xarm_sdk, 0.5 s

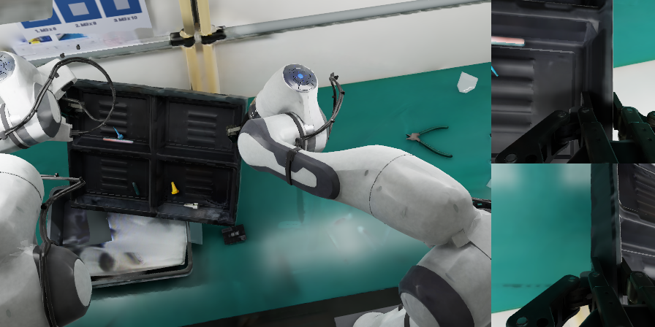R 520 -58 276, 16 29 -94, -3 96 29, 20. L 678 372 288, 29 -6 -96, 24 97 1, 22. Camera 2 30 1260, 42 -8 -90, -18 -98 0
right.set_servo_cartesian([520.3, -58.0, 275.6, 162.9, 9.1, 179.1])
right.set_gripper_position(192)
left.set_servo_cartesian([677.8, 372.0, 287.6, 179.6, 17.1, 166.0])
left.set_gripper_position(210)

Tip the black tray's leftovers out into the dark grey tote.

right.set_servo_cartesian([521.8, 16.0, 314.6, 164.7, 22.7, 176.1])
right.set_gripper_position(2)
left.set_servo_cartesian([680.6, 444.0, 329.8, 179.4, 30.9, 163.0])
left.set_gripper_position(1)
